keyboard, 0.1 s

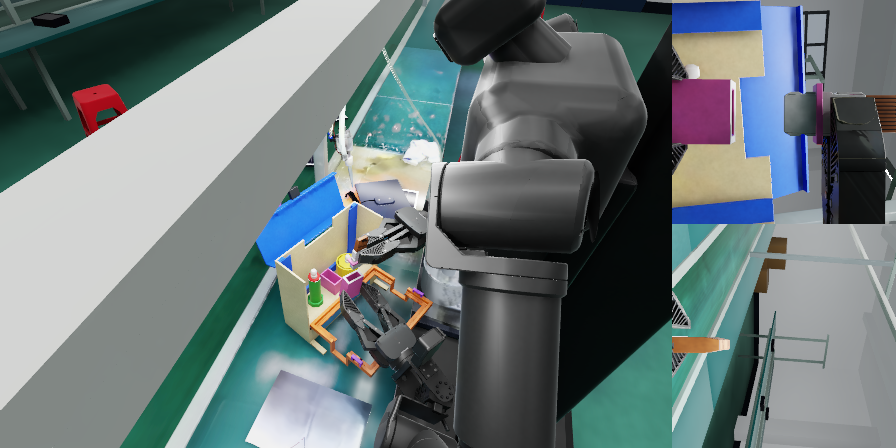R 45 519 473, -80 -8 -60, -59 -7 80, 10. L 35 635 467, -57 -22 79, 80 8 59, 40. Camera 788, 0 69 73, 100 0 0

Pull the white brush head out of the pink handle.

R> x10 L> x11
